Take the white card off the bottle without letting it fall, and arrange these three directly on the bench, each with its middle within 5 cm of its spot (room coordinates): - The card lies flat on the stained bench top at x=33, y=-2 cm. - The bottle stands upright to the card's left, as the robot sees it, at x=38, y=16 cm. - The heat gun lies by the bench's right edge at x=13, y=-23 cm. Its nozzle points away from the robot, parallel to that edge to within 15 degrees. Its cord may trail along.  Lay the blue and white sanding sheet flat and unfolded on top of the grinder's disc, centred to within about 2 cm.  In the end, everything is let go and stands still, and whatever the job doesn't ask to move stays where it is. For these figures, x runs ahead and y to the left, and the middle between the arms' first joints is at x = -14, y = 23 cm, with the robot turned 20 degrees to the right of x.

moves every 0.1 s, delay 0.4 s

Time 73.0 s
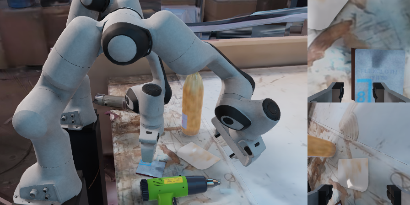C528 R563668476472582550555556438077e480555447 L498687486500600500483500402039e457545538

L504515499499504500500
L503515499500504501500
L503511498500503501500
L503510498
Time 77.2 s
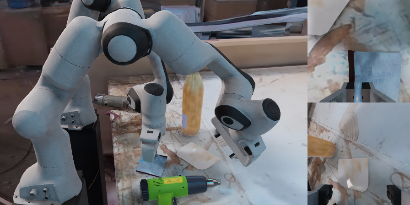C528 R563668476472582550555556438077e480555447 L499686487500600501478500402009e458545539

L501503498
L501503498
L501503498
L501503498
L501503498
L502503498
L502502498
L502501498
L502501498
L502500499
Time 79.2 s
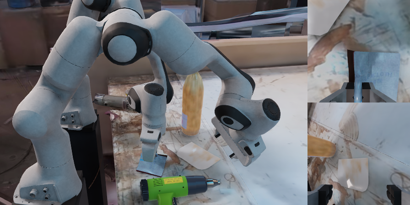C528 R563668476472582550555556438077e480555447 L500687487499600500478500402009e457544541

L481458553502493500491
L478458557503493500491
L475458559503492501491
L475461560503492501491
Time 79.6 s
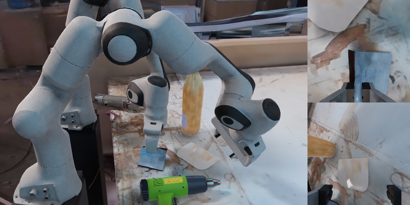C528 R563668476472582550555556438077e480555447 L499680497495600496488495401009e452539546

L477464561504493500491
L478467558504493500491
L482476543503495500491
L483479543503495500491
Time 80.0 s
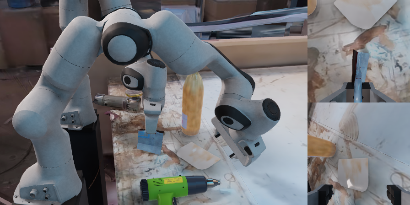C528 R563668476472582550555556438077e480555447 L496670511493600494497494400009e437532552

L482482545502495500491
L481482550502494501491
L484485541501495500491
L483486542501495500491
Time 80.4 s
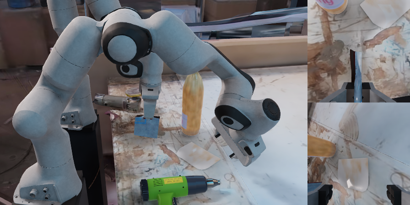C528 R563668476472582550555556438077e480555447 L493664524492600496503496400009e422528553

L482487544501496501491
L480487550501495501491
L483489540501496501491
L482490541501496500491
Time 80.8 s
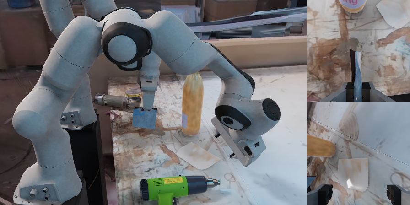C528 R563668476472582550555556438077e480555447 L490661535492600495508496400009e413527554

L482491543502496501491
L480492549502496501491
L482493540502497501491
L482493541502497501491
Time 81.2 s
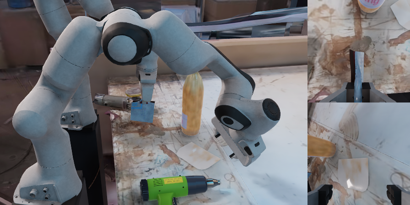C528 R563668476472582550555556438077e480555447 L488658547491599494513495401009e407528555

L481493543502497501491
L480492549502496501491
L482493539502497501491
L481495539502497501491
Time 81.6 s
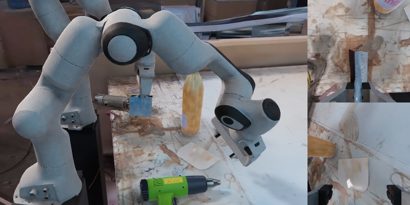C528 R563668476472582550555556438077e480555447 L485657558490599493517495402009e403528555

L481498540502498501491
L481499538
L481503538501499501491
L481506537
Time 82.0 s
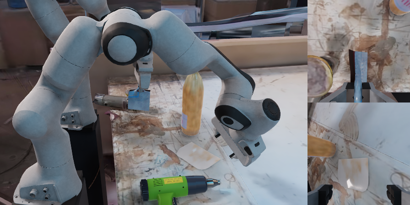C528 R563668476472582550555556438077e480555447 L483656570490599493521495402009e400528555

L482510536
L484514535
L486517534
L488518532
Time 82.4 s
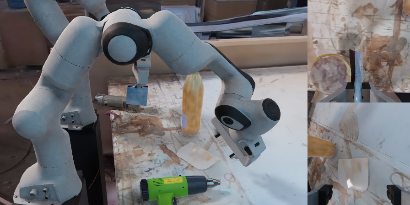C528 R563668476472582550555556438077e480555447 L480657581490599493522495403009e401528556

L490515524
L492513521
L494510520
L495509520
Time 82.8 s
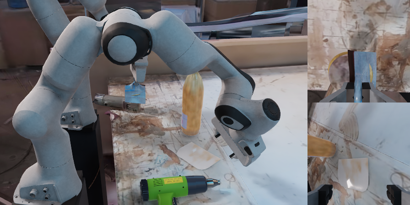C528 R563668476472582550555556438077e480555447 L476660591489599493523495403009e404528557

L496508519
L497506514
L497505512
L497505512
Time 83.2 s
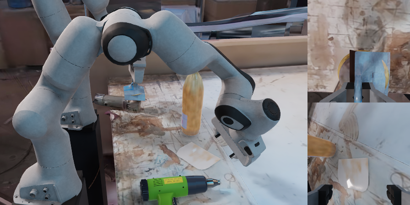C528 R563668476472582550555556438077e480555447 L474663596489599493522495403009e409527560

L497505513
L496506513
L496506513
L497504510
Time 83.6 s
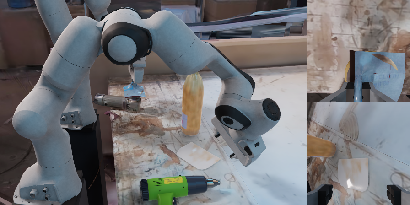C528 R563668476472582550555556438077e480555447 L474664599489599493522495403009e411527562

L497503508
L498502506502500500521
L498502505502500500521
L498501505502500500519
